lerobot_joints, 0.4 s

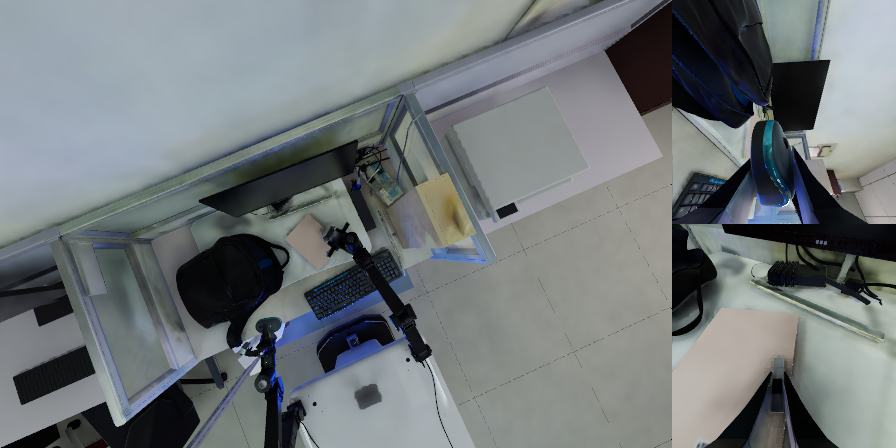R joints 10 141 117 -8 -23 -13, 652 -153 97, 70 48 -53, 55 -83 -2, 13. L joints -6 82 28 57 14 -90, 412 214 220, 94 -34 0, 0 1 100, 36. Camera 565 -160 1339, 8 -4 -100, -43 -90 0
{"right_j1.pos": 9.7, "right_j2.pos": 141.2, "right_j3.pos": 116.5, "right_j4.pos": -8.2, "right_j5.pos": -22.6, "right_j6.pos": -13.1, "right_grip.pos": 15, "left_j1.pos": -5.8, "left_j2.pos": 81.9, "left_j3.pos": 28.4, "left_j4.pos": 56.5, "left_j5.pos": 14.5, "left_j6.pos": -89.8, "left_grip.pos": 42}

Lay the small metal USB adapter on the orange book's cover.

{"right_j1.pos": 14.5, "right_j2.pos": 136.8, "right_j3.pos": 109.2, "right_j4.pos": 0.5, "right_j5.pos": -18.1, "right_j6.pos": -9.4, "right_grip.pos": 0, "left_j1.pos": -5.8, "left_j2.pos": 81.9, "left_j3.pos": 28.4, "left_j4.pos": 56.5, "left_j5.pos": 14.5, "left_j6.pos": -89.8, "left_grip.pos": 17}
